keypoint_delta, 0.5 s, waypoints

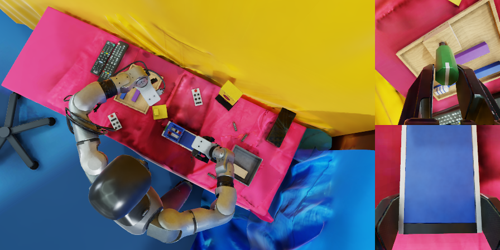R 47 1113 66, -52 81 27, 48 2 88, 66. L -161 1030 289, 2 100 3, -84 3 -54, 20. Camera 1131, 0 99 14, 100 0 0

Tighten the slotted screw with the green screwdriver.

R500500500520501535481499464 L500509501516500511482501490
